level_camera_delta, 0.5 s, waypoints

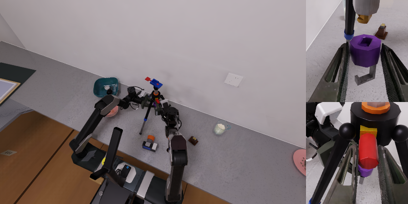R 39 870 625, -39 12 91, 92 0 39, 19. L 10 970 683, 94 -3 -35, -35 -1 -94, 33. Camera 1152, 0 81 59, 100 0 0

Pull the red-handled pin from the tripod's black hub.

R509499484500500499481 L438505510506477532467
